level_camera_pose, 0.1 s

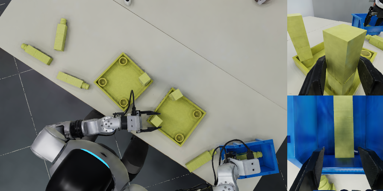R 335 992 -189, 44 89 9, 17 2 -99, 50. L 52 961 -42, 99 10 6, 6 0 -100, 42. Camera 1043, 0 100 5, 100 0 0
R584748203544589509517502401050 L513740239599510506506500400042

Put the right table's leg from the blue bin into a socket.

R587753203545589508516501401050 L513740239599510506506500400000
